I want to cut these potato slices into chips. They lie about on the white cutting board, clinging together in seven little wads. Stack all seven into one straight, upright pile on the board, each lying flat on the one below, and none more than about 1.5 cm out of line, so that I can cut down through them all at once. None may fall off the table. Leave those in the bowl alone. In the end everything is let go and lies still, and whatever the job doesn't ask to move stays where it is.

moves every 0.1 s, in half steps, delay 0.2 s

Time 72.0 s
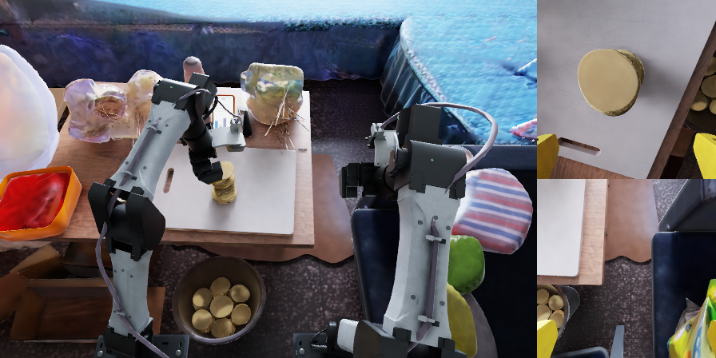C556 R561639342501589545600499500094 L472668376517598509525504403087

hold
hold
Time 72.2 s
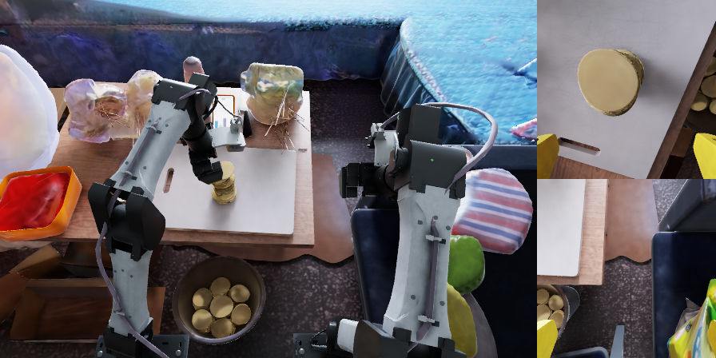C556 R561639342501589545600499500094 L472668376517598509525504403087

done
